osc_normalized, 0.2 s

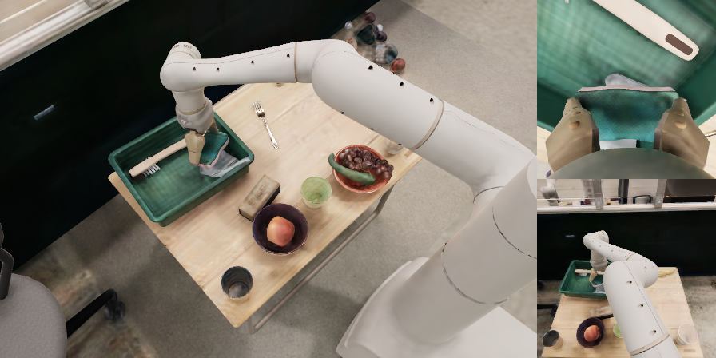R 727 114 81, -19 4 -98, 35 -93 -11, 115. Camera 125 509 1088, 34 -38 -86, -74 -68 0

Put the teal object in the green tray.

[0.028, 0.018, -0.142, -0.004, -0.006, -0.001, -0.08]
